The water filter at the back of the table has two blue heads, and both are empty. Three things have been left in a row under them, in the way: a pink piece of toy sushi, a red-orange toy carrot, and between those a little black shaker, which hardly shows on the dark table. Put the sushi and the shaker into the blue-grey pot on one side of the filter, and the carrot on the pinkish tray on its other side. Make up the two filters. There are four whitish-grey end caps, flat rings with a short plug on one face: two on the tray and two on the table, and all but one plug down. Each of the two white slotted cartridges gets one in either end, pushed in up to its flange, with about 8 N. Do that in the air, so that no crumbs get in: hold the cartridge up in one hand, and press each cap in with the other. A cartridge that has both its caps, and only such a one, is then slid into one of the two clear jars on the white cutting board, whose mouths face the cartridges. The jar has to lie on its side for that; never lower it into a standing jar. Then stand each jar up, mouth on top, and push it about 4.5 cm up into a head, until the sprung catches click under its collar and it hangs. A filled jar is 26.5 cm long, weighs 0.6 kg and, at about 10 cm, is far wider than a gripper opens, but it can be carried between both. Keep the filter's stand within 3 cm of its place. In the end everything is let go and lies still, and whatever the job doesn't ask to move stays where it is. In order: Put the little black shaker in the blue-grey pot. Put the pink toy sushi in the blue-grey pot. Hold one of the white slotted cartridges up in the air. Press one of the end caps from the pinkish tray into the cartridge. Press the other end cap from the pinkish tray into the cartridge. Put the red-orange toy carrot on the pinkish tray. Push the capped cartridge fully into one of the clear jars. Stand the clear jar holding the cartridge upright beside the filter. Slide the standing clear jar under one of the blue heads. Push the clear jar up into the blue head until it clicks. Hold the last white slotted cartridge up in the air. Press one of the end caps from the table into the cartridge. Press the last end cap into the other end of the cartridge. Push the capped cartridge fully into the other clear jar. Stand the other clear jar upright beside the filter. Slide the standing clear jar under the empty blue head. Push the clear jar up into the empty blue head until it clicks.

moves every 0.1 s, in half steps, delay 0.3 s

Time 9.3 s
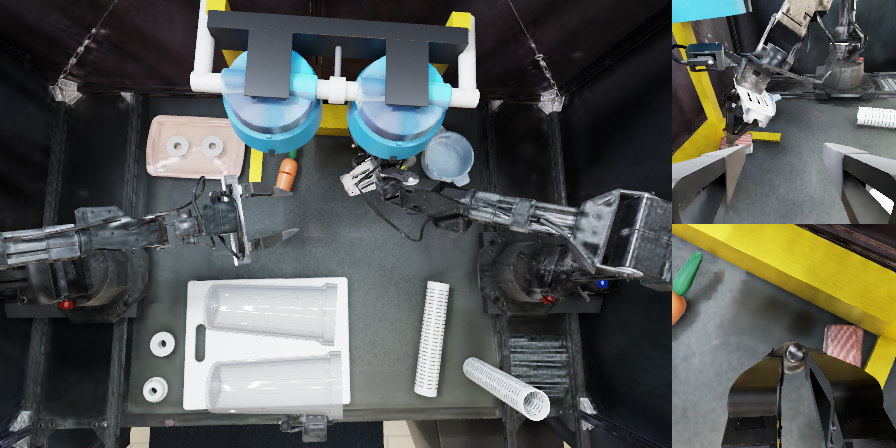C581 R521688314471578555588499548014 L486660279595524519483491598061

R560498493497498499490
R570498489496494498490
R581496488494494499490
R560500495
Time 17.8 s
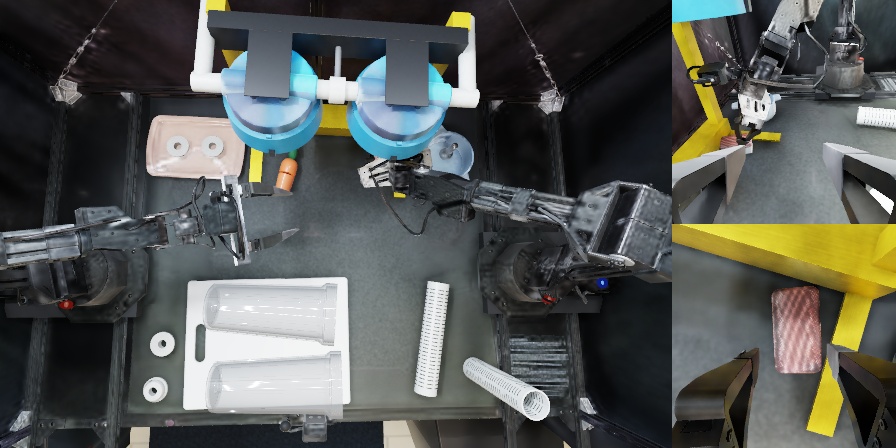C581 R532702318486587548596499529055 L486660279595524519483491598061

R505518511
R507514507
R507512507497502499466
R509512506499502498466
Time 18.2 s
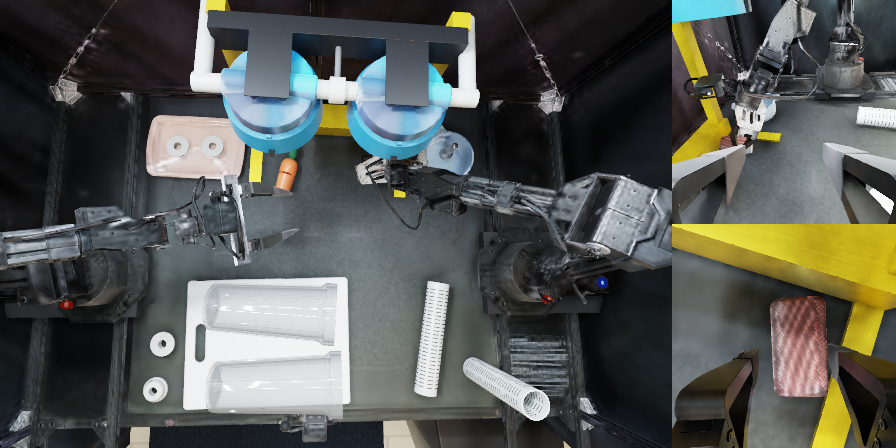C581 R531706320486587548596499530055 L486660279595524519483491598061

R511512505499504498478
R511510505499502498481
R509510503499502498481
R509510503499502498481
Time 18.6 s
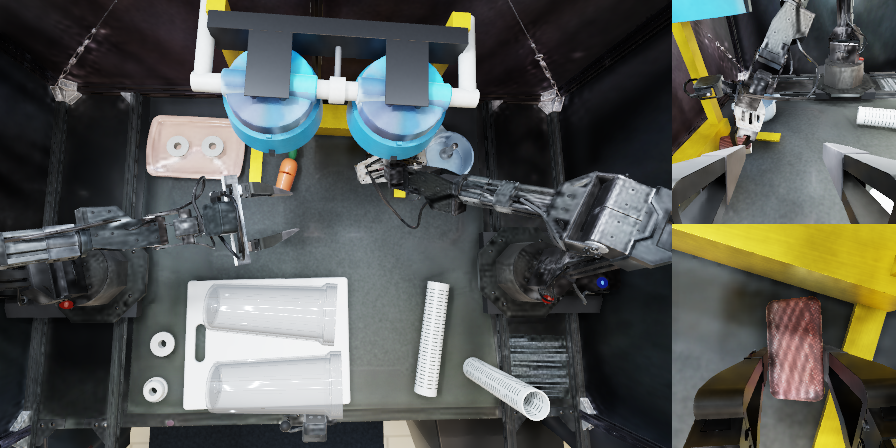C581 R531706321486587548596500529040 L486660279595524519483491598061

R508510502
R509508503
R508510502
R508510502
R510504500
R511496498
R510472486
R512448475
R508438473
R503444469
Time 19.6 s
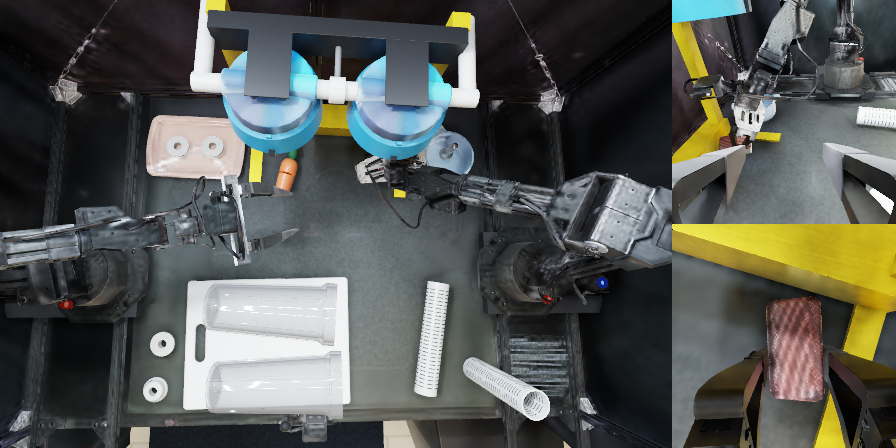C581 R531705320487587547596499528040 L486660279595524519483491598061

R500466476
R501482484
R500492490
R500494490
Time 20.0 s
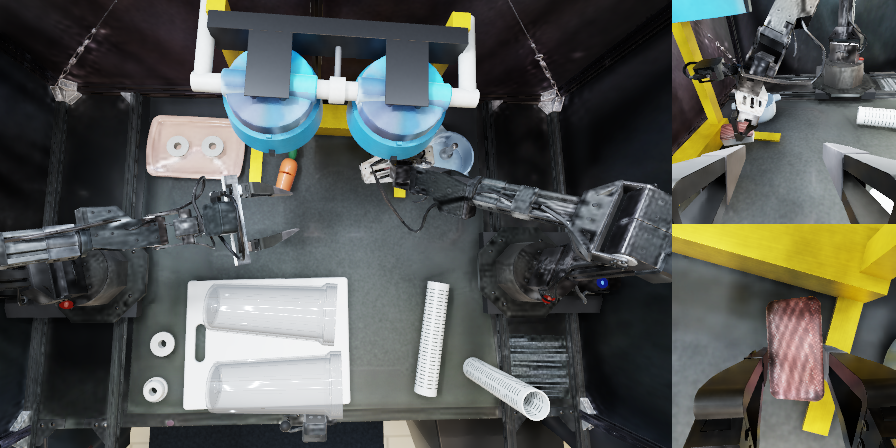C581 R533697318488587548596499527040 L486660279595524519483491598061

R499494491
R499494491
R497494492
R498496494
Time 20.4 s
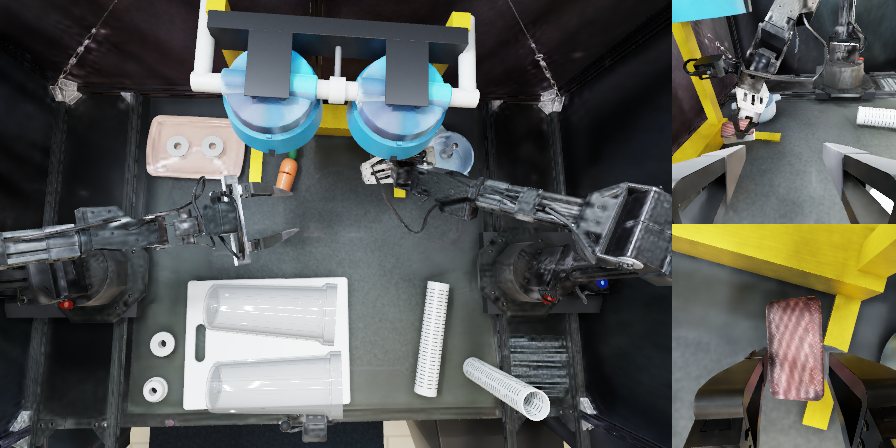C581 R533696317487587547596499527040 L486660279595524519483491598061

hold
hold
hold
hold
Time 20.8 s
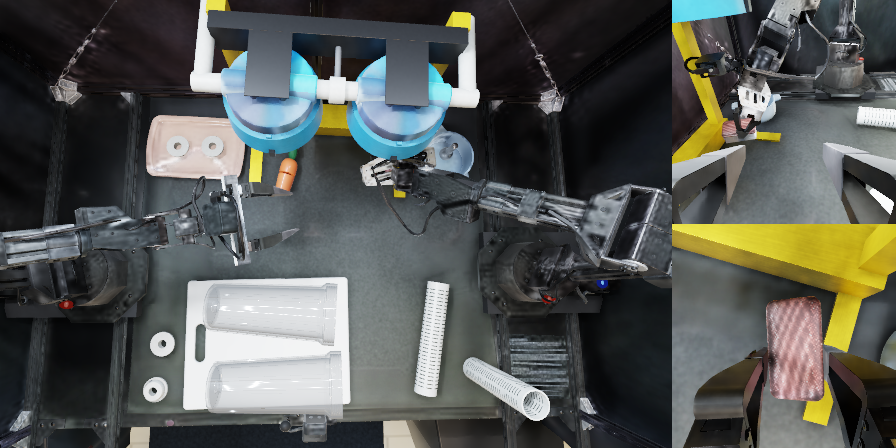C581 R533696316487587547596499528040 L486660279595524519483491598061

R520492494500496500490
R544484487499494498490
R564478483497492499490
R575478485497492499490
R580480486497494499490
R581486495496494501490
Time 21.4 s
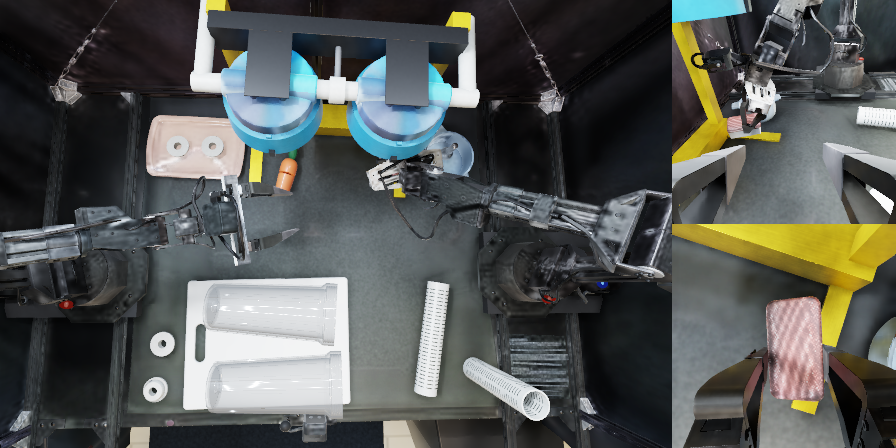C581 R538693313485587546594498533040 L486660279595524519483491598061

R584492503494494499490
R563498507496498501490
R560504520494496499490
R564510529493492497490
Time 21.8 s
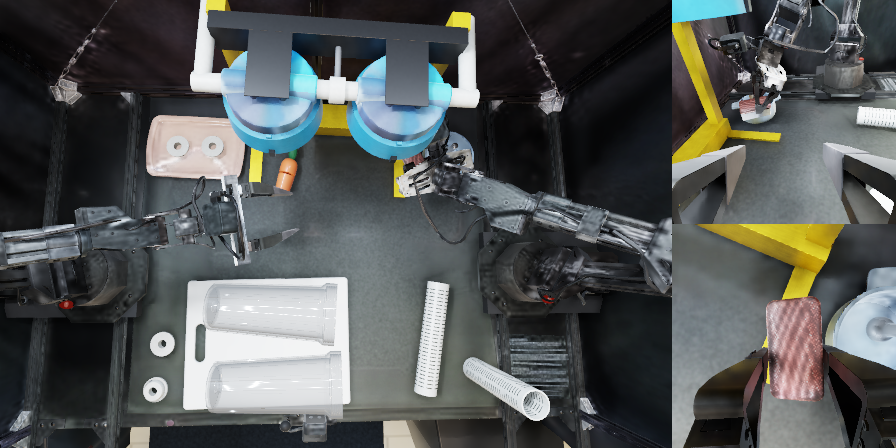C581 R552690311483588544592498540040 L486660279595524519483491598061

R572512538492494498490
R575514538493498500490
R549522525494502502490
R523530513495504503490
